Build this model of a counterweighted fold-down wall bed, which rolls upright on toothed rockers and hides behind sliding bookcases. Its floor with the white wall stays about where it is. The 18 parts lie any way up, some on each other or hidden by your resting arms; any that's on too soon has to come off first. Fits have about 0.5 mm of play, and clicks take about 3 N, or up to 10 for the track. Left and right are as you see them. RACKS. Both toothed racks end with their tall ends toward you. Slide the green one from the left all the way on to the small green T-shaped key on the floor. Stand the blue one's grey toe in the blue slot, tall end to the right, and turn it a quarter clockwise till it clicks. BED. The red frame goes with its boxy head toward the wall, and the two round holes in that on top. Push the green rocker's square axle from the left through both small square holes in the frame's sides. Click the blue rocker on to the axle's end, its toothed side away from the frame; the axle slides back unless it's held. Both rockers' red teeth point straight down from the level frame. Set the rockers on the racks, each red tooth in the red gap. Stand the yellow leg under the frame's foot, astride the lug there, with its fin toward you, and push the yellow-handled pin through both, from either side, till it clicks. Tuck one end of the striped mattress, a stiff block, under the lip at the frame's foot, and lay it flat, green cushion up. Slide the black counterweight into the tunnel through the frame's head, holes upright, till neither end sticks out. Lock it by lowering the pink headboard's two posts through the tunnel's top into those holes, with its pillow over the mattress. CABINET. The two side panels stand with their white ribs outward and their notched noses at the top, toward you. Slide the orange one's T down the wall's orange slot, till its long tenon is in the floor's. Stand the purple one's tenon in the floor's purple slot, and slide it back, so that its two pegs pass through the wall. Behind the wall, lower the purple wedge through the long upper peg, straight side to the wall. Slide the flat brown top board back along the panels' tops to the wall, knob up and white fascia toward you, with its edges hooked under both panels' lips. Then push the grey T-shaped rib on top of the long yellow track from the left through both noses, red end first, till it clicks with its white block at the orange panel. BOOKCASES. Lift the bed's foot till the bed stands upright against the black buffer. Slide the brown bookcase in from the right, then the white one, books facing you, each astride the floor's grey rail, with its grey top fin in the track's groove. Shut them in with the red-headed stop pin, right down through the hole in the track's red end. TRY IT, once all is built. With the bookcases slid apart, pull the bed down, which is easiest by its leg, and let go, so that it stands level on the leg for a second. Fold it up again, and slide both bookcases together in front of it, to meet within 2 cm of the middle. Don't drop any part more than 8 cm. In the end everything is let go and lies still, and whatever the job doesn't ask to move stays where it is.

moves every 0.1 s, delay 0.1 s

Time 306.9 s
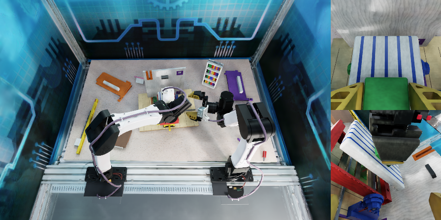C561 R522700369402506520506417555092 L494700375490563577599502511044

L501496500
L500497500
L500497499
L500497499
L500497499
L500497499
L500498499
L500498499
L500497499
L499498500
L499498500
L499498500
L500504499501500500490
L500509499503499499490
L500510499503499499490
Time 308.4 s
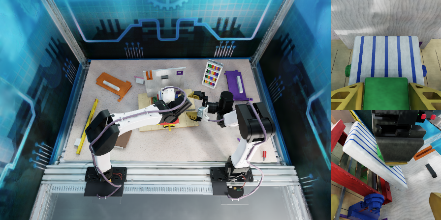C561 R522700369402507520506417555092 L495700375491562578599500512044

L499512499
L501511498502500499490
L502510498
L502509497
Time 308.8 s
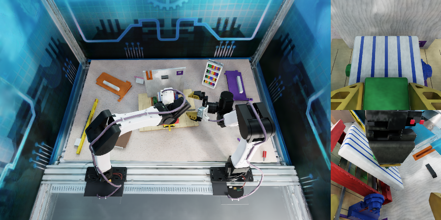C561 R522700369402507520506417555092 L494703375490561579599501513044

L503506498500501500490
L503506498
L503507497
L503507497
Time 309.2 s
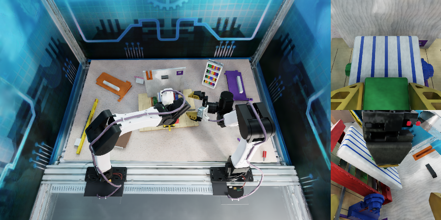C561 R522700369402507520506417555092 L494703375490560579599500513044

L503508497
L503508498
L504509498
L503510497
L502511497
L501512497
L501512497
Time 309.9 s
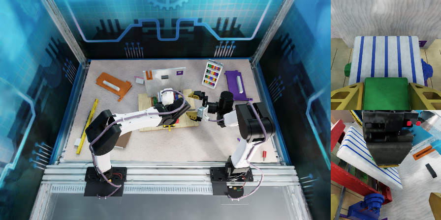C561 R522700369402507520506417555092 L494703376490560579599500513044

L502511497
L504511498
L504510498
L503511497
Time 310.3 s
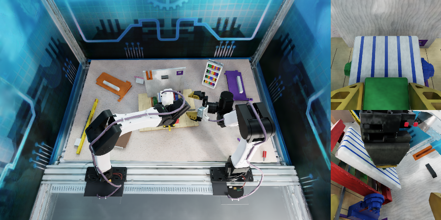C561 R522700369402507520506417555092 L494704375490560579599500513044

L503511497
L503511497
L503511497
L503511497
L502511498
L501510499
L500508500
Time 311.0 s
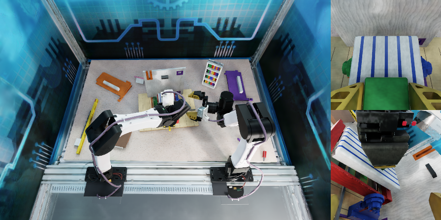C561 R522700369402507520506417555092 L494704375491560580599499512044

L500507500
L500506500
L500503500
hold
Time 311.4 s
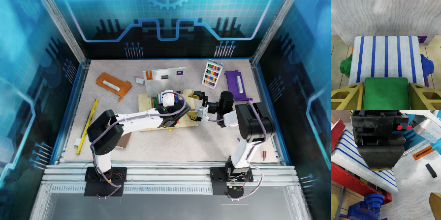C561 R522700369402507520506417555092 L494706375490560579599500512044

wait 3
L499501497
L499502494
L499502493499499500490
L499500492
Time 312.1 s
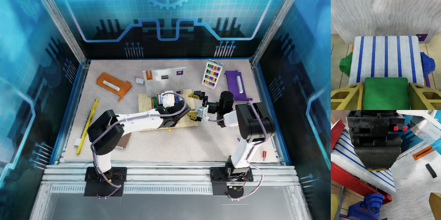C561 R522700369402507520506417555092 L495707374490560579599501511044

L499499493499499500490
L499499493
L499500494
L499500494
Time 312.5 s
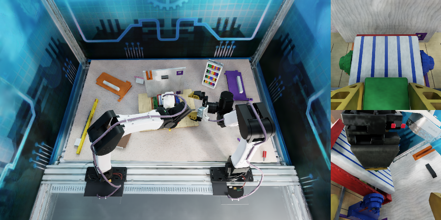C561 R522700369402507520506417555092 L495707373490560579599500512044

L498500495
L498500495
L498500495
L498500496
L499500496
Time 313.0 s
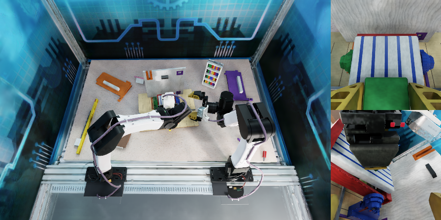C561 R522700369402507520506417555092 L495707373490560580599500513044

L499500497
L500500497
L500500497
L500500497
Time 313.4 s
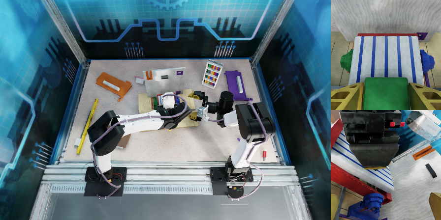C561 R522700369402507520506417555092 L495707373489560579599500513044

hold
hold
hold
hold
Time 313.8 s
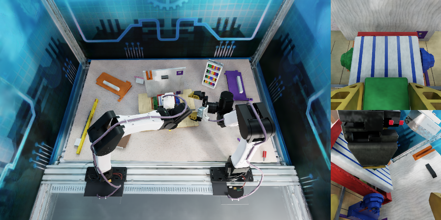C561 R522700369402507520506417555092 L495707372490560579599500513044

hold
hold
hold
hold
L500499499
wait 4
L500500500498500500490
L500502500496501499490
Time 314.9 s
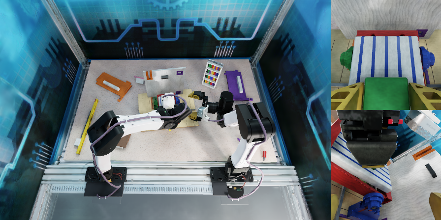C561 R522700369402507520506417555092 L495707372490561578599500512044

L500502501496500499490
L500502503497500499490
L500501503
L500501503
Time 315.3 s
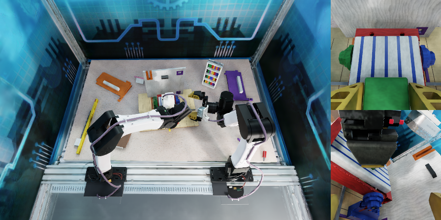C561 R522700369402507520506417555092 L495707371490563577599501512044

L500502502
L500502502
L500502502
L500502502
L500502502
L501502502
L501502501
L502502501
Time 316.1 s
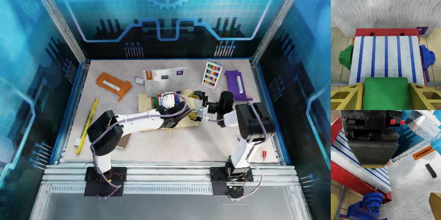C561 R522700369402507520506417555092 L495707372491564576599501512044

L502502501
L502501501
L501501501
hold
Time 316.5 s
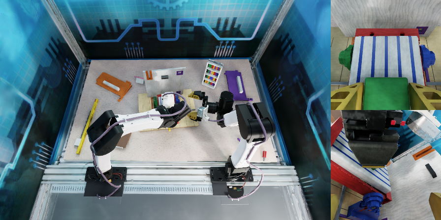C561 R522700369402507520506417555092 L495708372491564576599500512044

hold
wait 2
L501501500500500500514
L501501500500500500514
L501501501500500500513
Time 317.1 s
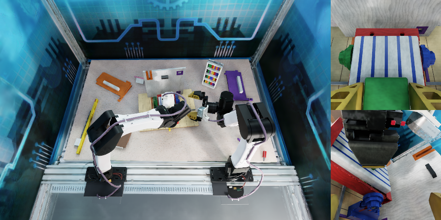C561 R522700369402507520506417555092 L495708371491565575599501511050

L500499503
L500498503
L500498503
L500498503
L500498503
L500498503
L500497503
L500497503
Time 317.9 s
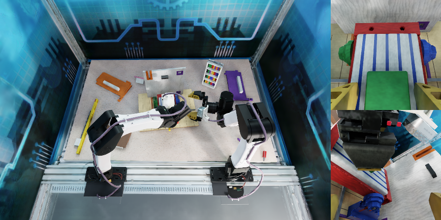C561 R522700369402507520506417555092 L495709371491566574599501511056

L501497503
L501497502
L501498502
L501498501
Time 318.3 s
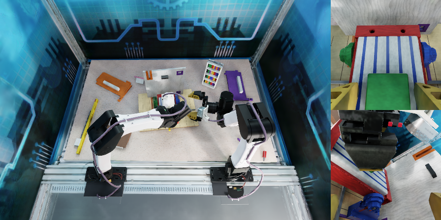C561 R522700369402507520506417555092 L495708371490565575599501511056

hold
L499496494
L497493489500499500500
L496487483
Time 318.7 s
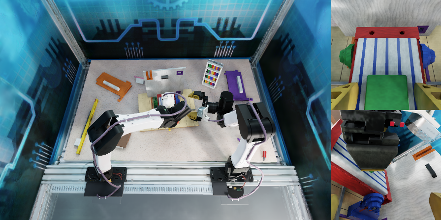C561 R522700369402507520506417555092 L495708372490565576599501512056

L496482476499498501500
L496475471
L496467469
L495466470500499499500
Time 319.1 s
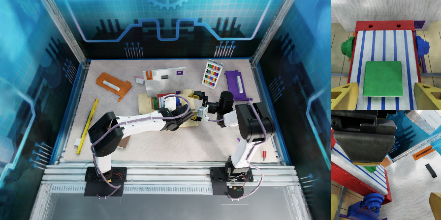C561 R522700369402507520506417555092 L497706366490565575599502512056

L494466472500500499500
L491475480
L489482487
L488487492
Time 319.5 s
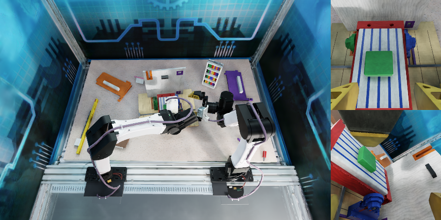C561 R522700369402507520506417555092 L499700360492564576599500510056

L489488493
L490488494
L491488494
L493489495
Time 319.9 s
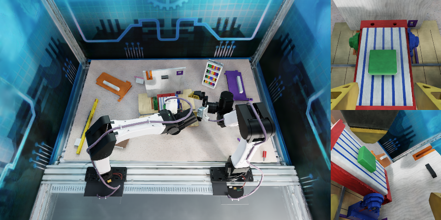C561 R522700369402507520506417555092 L497699360491565576599501511056

L495493496
L498499497
L499502498
L500502499
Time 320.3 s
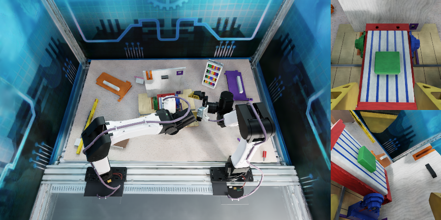C561 R522700369402507520506417555092 L496696359491565576599500512056

L500502500
hold
L501502500
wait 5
R503505513494505499493 L488502506495501503500
R506509525489510497493 L476501511491503506500
R510514537483515495485 L452497519484505509500
